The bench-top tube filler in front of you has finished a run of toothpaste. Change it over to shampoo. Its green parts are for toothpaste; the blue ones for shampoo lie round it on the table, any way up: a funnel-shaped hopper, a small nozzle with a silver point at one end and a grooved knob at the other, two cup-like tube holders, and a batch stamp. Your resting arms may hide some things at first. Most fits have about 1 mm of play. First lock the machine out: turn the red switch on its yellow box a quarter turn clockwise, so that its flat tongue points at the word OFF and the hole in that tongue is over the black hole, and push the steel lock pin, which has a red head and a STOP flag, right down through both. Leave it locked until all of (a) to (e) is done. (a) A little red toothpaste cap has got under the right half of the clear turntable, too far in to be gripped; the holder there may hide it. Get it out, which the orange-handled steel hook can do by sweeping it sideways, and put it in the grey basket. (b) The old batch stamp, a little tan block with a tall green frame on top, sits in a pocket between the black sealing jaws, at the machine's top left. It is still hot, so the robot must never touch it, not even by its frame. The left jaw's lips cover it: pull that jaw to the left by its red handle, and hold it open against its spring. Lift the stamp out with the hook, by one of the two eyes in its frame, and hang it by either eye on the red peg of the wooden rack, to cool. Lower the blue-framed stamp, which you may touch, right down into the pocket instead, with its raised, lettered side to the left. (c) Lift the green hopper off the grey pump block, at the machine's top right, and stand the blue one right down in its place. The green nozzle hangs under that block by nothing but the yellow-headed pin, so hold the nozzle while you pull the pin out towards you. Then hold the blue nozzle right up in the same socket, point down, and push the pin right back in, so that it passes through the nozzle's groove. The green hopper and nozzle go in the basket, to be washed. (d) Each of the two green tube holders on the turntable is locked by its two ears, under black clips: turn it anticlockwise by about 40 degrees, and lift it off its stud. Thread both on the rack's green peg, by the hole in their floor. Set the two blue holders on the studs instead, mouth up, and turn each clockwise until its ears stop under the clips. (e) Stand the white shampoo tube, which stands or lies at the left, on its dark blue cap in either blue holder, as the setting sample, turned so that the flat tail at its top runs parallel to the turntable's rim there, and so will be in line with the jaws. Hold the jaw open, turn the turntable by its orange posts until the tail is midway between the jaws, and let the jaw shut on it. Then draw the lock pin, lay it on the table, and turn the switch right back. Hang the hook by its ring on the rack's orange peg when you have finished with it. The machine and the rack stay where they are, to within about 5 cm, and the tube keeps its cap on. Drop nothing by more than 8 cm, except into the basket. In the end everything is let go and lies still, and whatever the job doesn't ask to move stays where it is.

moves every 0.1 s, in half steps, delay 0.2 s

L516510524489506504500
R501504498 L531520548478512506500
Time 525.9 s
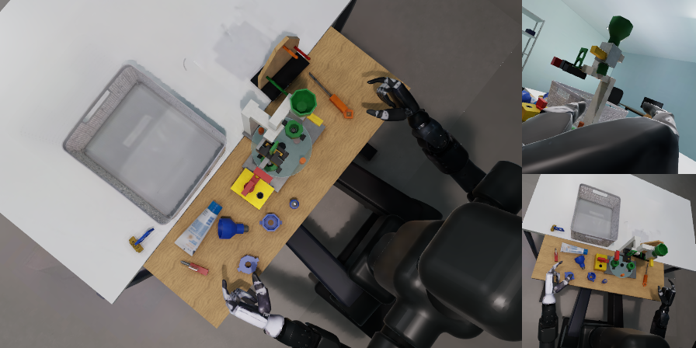C585 R569796325410461479496461592061e653828266 L491799216495476597404473488062e575828154

R503506499 L532518551480514507500
R501504498 L530520552481514505500
L527528558477514503500
L527526558479514504500
L520524559479512504500
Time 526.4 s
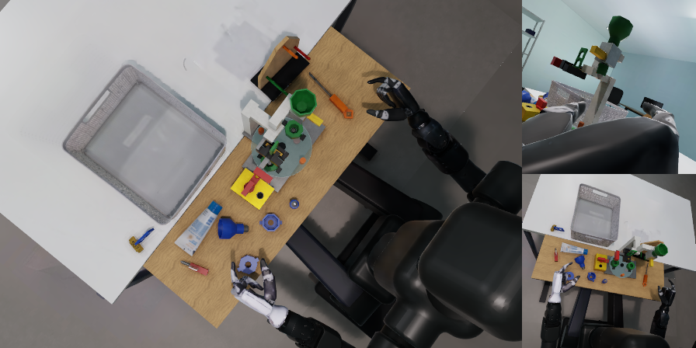C585 R569796325410461479496461592061e653828266 L497805228504495600405468503062e574829155

L515528565478512501500
L515526567478512499500
L508522571474512500500
L502518575472512499500
L500504555482510501500
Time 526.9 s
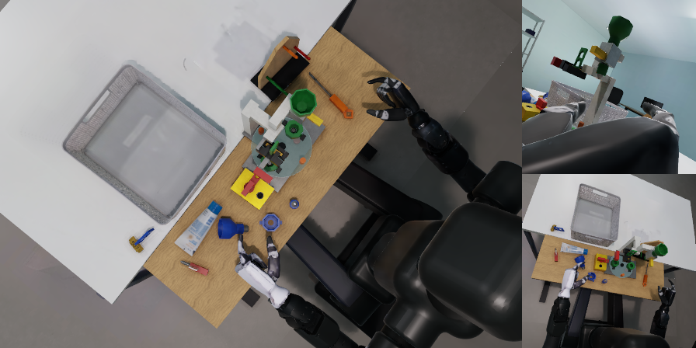C585 R569796325410461479496461592061e653828266 L500813242513518597406470518062e568830159

L498494551480512500500
L494498554469514495500e457512575
L491486557468518499500e479514635
L486472553475514498500
L483472549478514495500
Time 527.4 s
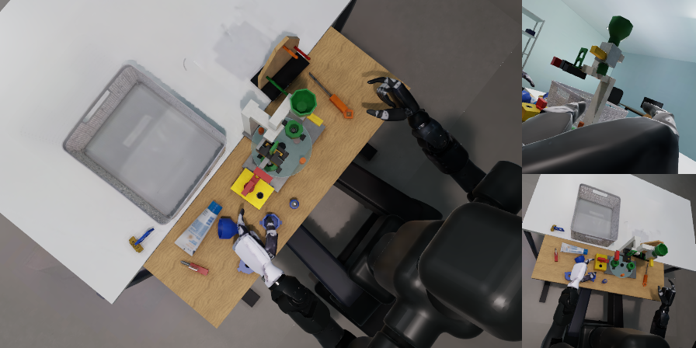C585 R569796325410461479496461592061e653828266 L499817255525545586409480537062e556832173

L484474547476516496500e446482616
L477480544474518500500e427476588
L477484544476522500500
L480490526484514502500
L478496516489510504500e469484530
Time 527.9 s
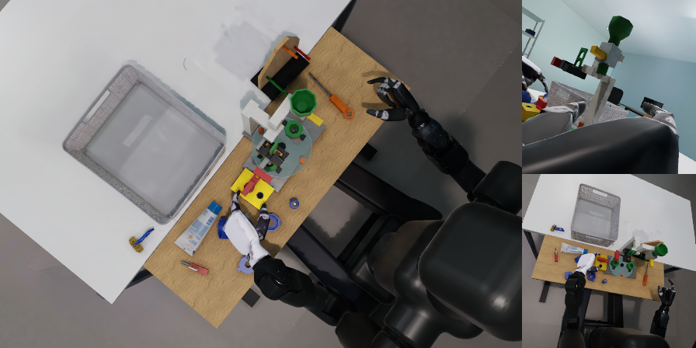C585 R569796325410461479496461592061e653828266 L495815265539563567416495553062e547830197

L482508512490510502500e483488530
L484506513494508499500
L488506512494506499500
L490506509494506499500
L489508506494508499500
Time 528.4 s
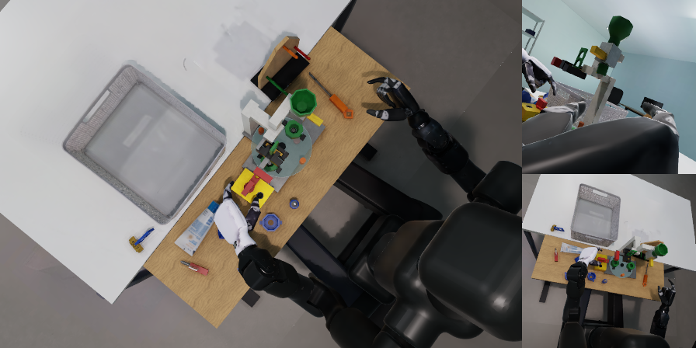C585 R569796325410461479496461592061e653828266 L491816268542568560420497560062e538827202

L489508506493508501500
L489508506493506501500e484492511
L496504505496504500500e493494510
hold
hold
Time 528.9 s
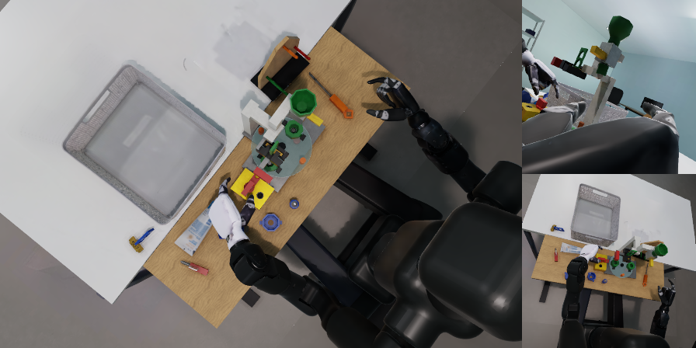C585 R569796325410461479496461592061e653828266 L488817270544571554423499564062e534825203

L501504498
L503504499
hold
hold
hold
hold
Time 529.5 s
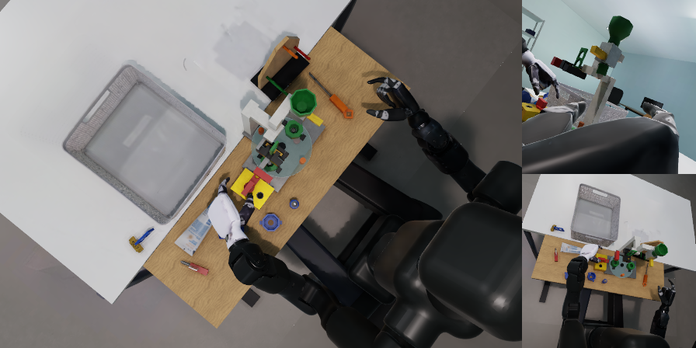C585 R569796325410461479496461592061e653828266 L489817270544571554423499564062e534825203

L500524500
L499546502
L487542505
L475524509
L477504508
L477498512
L476496516
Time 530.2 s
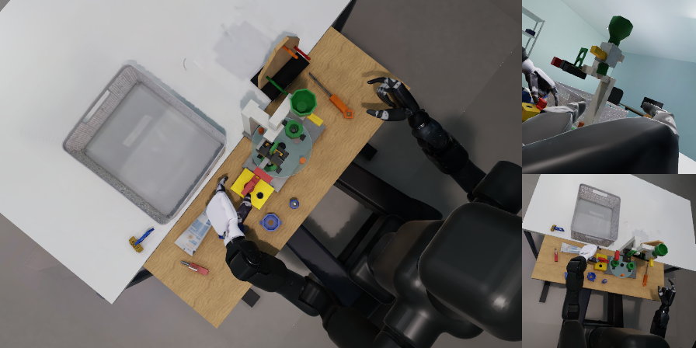C585 R569796325410461479496461592061e653828266 L486824271546571553424501565062e535825203

L477494518502496501500
L483494514
L492494514
L495494515
L500494520
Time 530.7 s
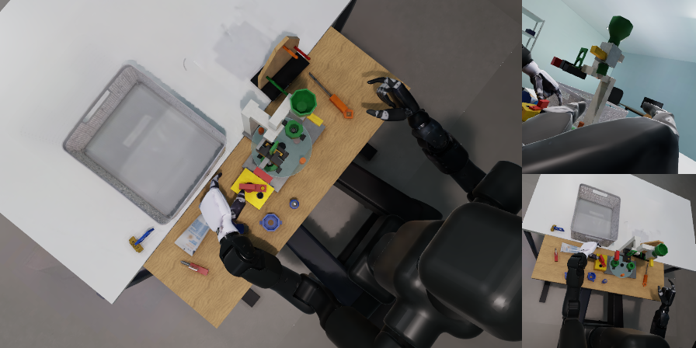C585 R569796325410461479496461592061e653828266 L482824274545571554423501563062e532824205

L502494520
L506496522
L506496516
L506496511
L505496509
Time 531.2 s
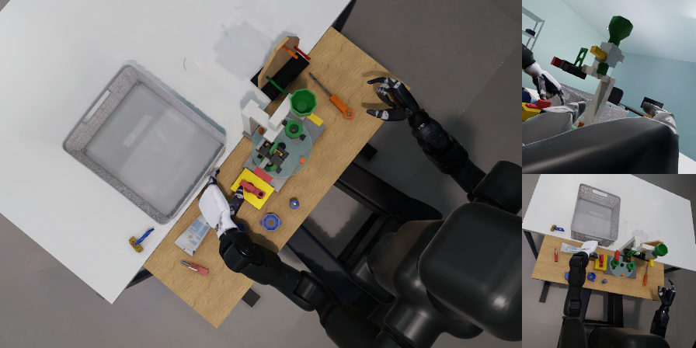C585 R569796325410461479496461592061e653828266 L482824276543572555422500562062e532823206

L505496509
L505496509
L505496509
L506496507
L506496507
L504496506
L506496507
L506496507
L504496506
L504498506
L506496507
L504496506
L505496504
L496476494
L488454482
L482450471498508514476
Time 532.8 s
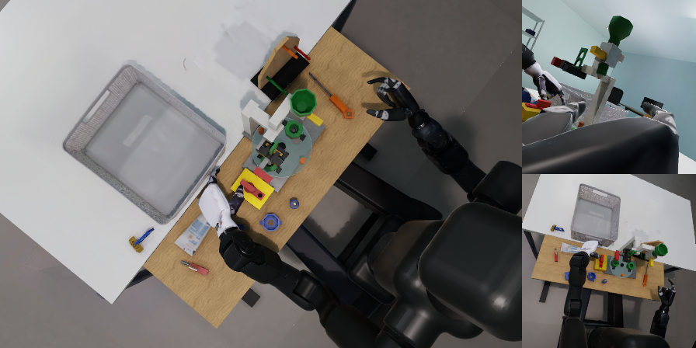C585 R569796325410461479496461592061e653828266 L482824276544571554422501562062e531823206

L476460459493512527476
L475484448488512532492
L476496444489514535500
L478502445489514536500e462498416
L477504442487512536500e457494407
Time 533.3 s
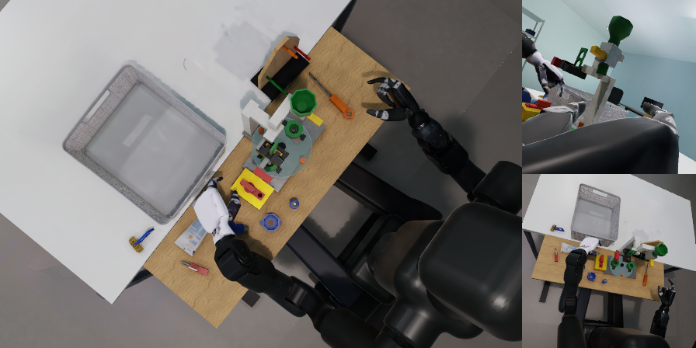C585 R569796325410461479496461592061e653828266 L480815270537580547432489572039e524821200

L480510441482514536500
L483508443483516534500
L485506448486518533500e468482419
L485506448486516533500e464476412
L483510443483516534500
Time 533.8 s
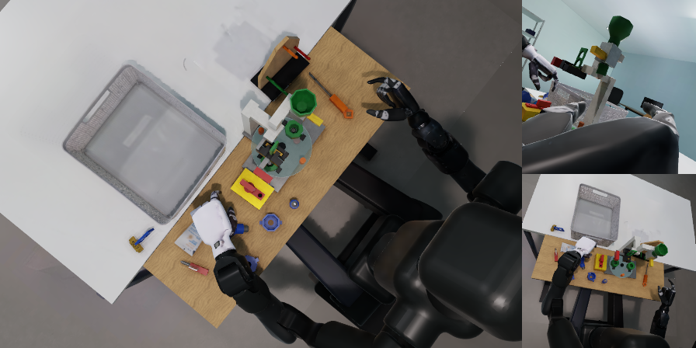C585 R569796325410461479496461592061e653828266 L479814261518592536450477583039e517819183

L485510444483518534500
L483510443486520533500e471462411
L484510441487520531500e469452404
L475514431481518533500
L474516430484520532500
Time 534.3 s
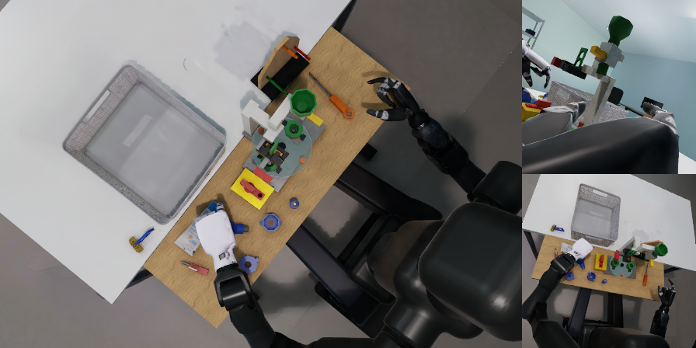C585 R569796325410461479496461592061e653828266 L477815251497597526473474593039e511812165

L472516429487520531500e485444413
L469518426487518531500e479424402
L464522421485518535500
L465522420485518535500
L471526422486518533500
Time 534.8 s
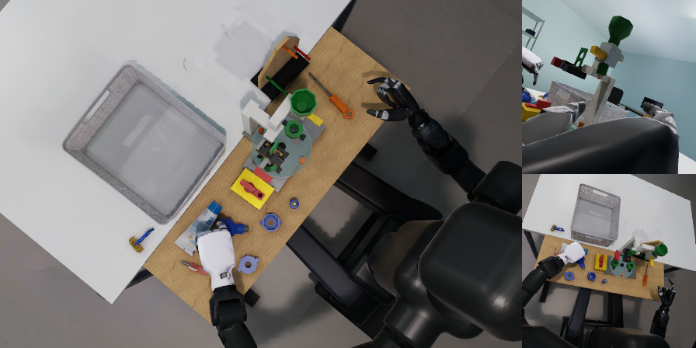C585 R569796325410461479496461592061e653828266 L473817239475594523500476597039e506799147

L472526425486518533500
L476530429486518533500e502438449
L478530434488516532500
L485520454492508518500
L490520463493506517500e501466478
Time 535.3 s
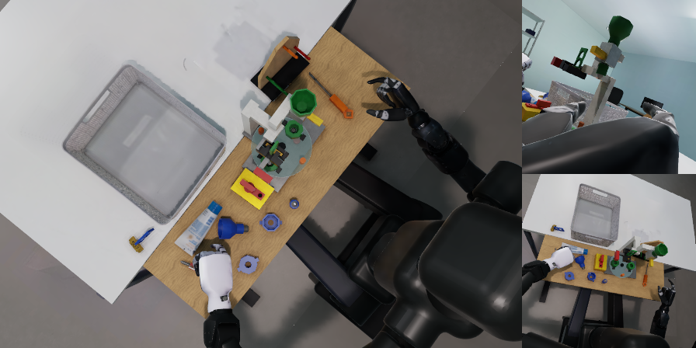C585 R569796325410461479496461592061e653828266 L469822225452584524524486596039e505784133

L491520466494510524500e500462480
L490520463492510523500
L491512475494504513500
L494512478495502511500
L495510481496504514500e494472493
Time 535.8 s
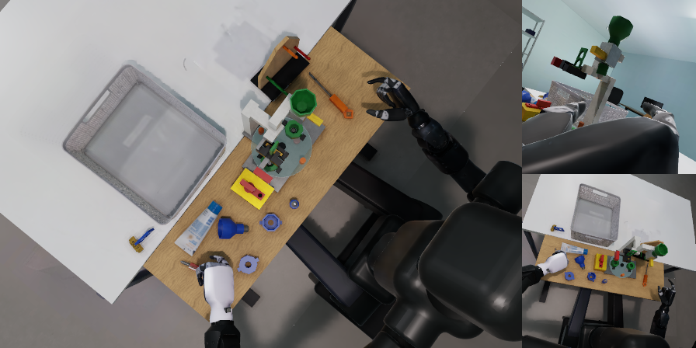C585 R569796325410461479496461592061e653828266 L468827220443578525532493595039e506778129

L496512479497504512500e492470494
L493510480494506513500
L492508483496506514500
L494508484496504514500
L496506485496502509500
